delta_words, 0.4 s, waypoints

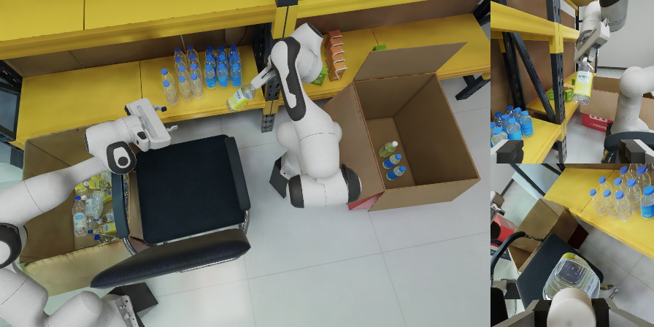R 44 908 650, -63 76 -18, 42 53 74, 30. L -282 919 514, 80 34 50, 53 2 -85, 73. Camera 1734, 0 94 34, 100 0 0

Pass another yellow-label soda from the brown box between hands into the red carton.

R right 101 down 82 away 59 tipaway 3 cw 19 tipright 24 close 30 L left 154 down 19 near 16 tipnear 11 ccw 12 tipleft 12 open 1
